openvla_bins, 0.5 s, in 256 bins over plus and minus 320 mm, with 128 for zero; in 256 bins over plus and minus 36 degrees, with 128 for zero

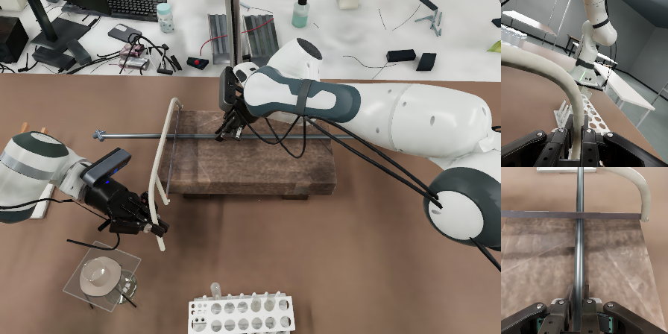R -82 -89 998, -59 46 67, -2 -83 55, 14. L -193 132 779, 86 50 -11, -36 44 -82, 12. Camera 932, 2 -55 -83

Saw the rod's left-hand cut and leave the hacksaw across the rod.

128 128 128 129 128 129 0 127 92 155 128 128 128 0
